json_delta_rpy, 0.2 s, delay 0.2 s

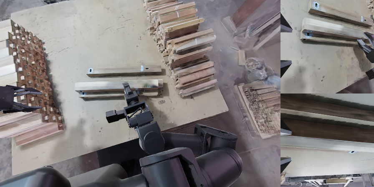R 346 -188 120, 85 11 -51, 52 -5 85, 41. L 356 171 233, -3 -56 -83, -98 19 -9, 51. Camera 149 -201 725, 24 -8 -97, -27 -96 1

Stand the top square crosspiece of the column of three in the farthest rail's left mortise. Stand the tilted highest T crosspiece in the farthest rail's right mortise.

{"right": {"position": {"x": -1.1, "y": -10.3, "z": 2.8}, "rotation": {"roll": -1.6, "pitch": 1.0, "yaw": -1.2}, "grip": 0.37}, "left": {"position": {"x": -7.4, "y": 8.4, "z": 2.4}, "rotation": {"roll": -0.7, "pitch": 0.0, "yaw": 0.3}, "grip": 0.47}}
